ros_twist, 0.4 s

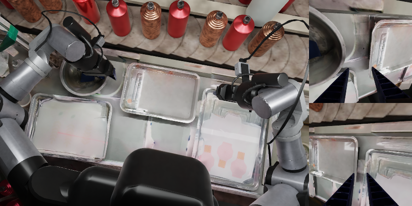R 408 -183 160, 26 39 -88, 13 -92 -37, 27. L 397 233 117, 1 -33 -94, 5 -94 33, 51. Camera 142 1 1076, 20 4 -98, 20 -98 0

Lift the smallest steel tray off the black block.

right_twist: {linear: {x: -0.008, y: 0.044, z: -0.046}, angular: {x: 0.04, y: 0.31, z: 0.02}}
right_gripper: {position: 0.026}
left_twist: {linear: {x: -0.017, y: -0.068, z: -0.007}, angular: {x: -0.19, y: -0.02, z: -0.04}}
left_gripper: {position: 0.041}
